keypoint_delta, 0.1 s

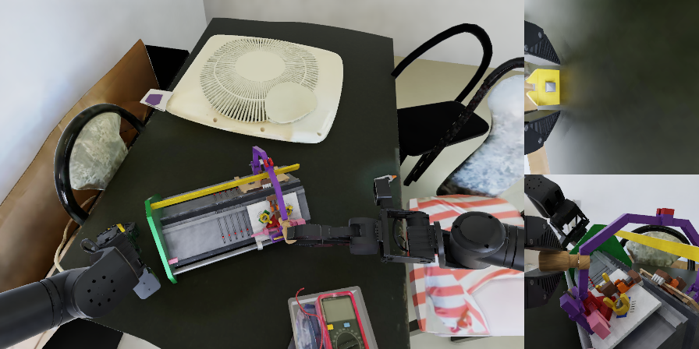R 70 613 266, -97 23 11, 24 97 7, 25. L -387 732 321, -46 67 58, -78 0 -62, 55. Camera 750, 0 82 58, 100 0 0

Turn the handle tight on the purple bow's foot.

R504521503504487502485440496 L500500500497500497504500503
